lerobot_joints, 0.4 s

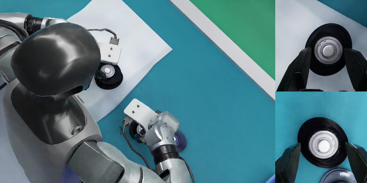R joints -45 -43 64 -13 -3 38 52, 184 -64 19, -8 34 -94, 98 20 -1, 58. L joints -20 62 -26 -35 -46 65 -9, 202 128 63, 27 -36 -89, -80 -60 0, 44. Camera -51 -319 1230, 22 27 -94, 78 -63 0
{"right_j1.pos": -45.5, "right_j2.pos": -42.9, "right_j3.pos": 63.8, "right_j4.pos": -12.7, "right_j5.pos": -3.5, "right_j6.pos": 38.5, "right_j7.pos": 52.0, "right_grip.pos": 71, "left_j1.pos": -20.3, "left_j2.pos": 62.1, "left_j3.pos": -26.2, "left_j4.pos": -35.3, "left_j5.pos": -46.0, "left_j6.pos": 64.8, "left_j7.pos": -8.9, "left_grip.pos": 54}

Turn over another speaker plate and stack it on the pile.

{"right_j1.pos": -45.5, "right_j2.pos": -42.6, "right_j3.pos": 64.4, "right_j4.pos": -11.5, "right_j5.pos": -3.9, "right_j6.pos": 37.3, "right_j7.pos": 51.7, "right_grip.pos": 54, "left_j1.pos": -20.1, "left_j2.pos": 62.1, "left_j3.pos": -26.4, "left_j4.pos": -35.0, "left_j5.pos": -45.6, "left_j6.pos": 64.2, "left_j7.pos": -9.2, "left_grip.pos": 38}
